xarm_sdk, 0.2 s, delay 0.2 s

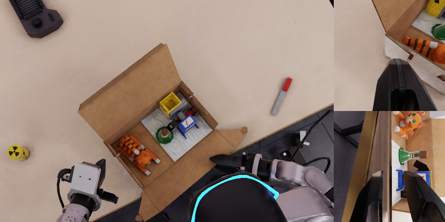R 141 -69 37, 55 75 -37, 44 11 89, 24. L 240 174 89, 62 -52 -59, -64 -77 2, 0. Camera 123 67 918, 20 -9 -98, -41 -91 0
right.set_servo_cartesian([140.5, -68.5, 37.2, 112.3, -15.6, 137.6])
right.set_gripper_position(250)
left.set_servo_cartesian([240.0, 173.7, 88.9, 178.2, -54.1, -38.0])
left.set_gripper_position(0)

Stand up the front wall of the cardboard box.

right.set_servo_cartesian([141.3, -66.7, 35.5, 112.6, -15.7, 137.5])
right.set_gripper_position(262)
left.set_servo_cartesian([239.9, 173.7, 88.9, 178.2, -54.1, -37.9])
